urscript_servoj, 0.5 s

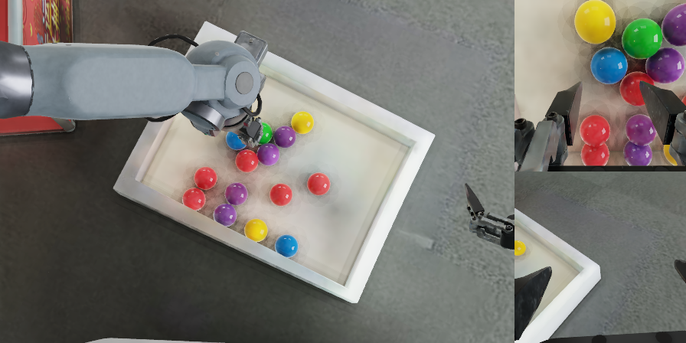R joints -120 49 44 114 33 -3 -7, 310 -340 240, 79 21 -58, 27 -96 1, 101. L joints -4 -70 87 -79 -130 31 -43, 390 41 90, 1 -2 -100, -41 -91 2, 50. Camera 122 -8 1188, 19 1 -98, 4 -100 0
servoj([-2.0983, 0.8514, 0.7614, 1.9850, 0.5829, -0.0459, -0.1303]) # right
rq_move(0) # right
servoj([-0.0671, -1.2232, 1.5266, -1.3751, -2.2773, 0.5492, -0.7474]) # left
rq_move(129) # left

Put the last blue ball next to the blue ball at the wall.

servoj([-0.0965, -1.2705, 1.5854, -1.3389, -2.3193, 0.5331, -0.7254]) # left
rq_move(130) # left
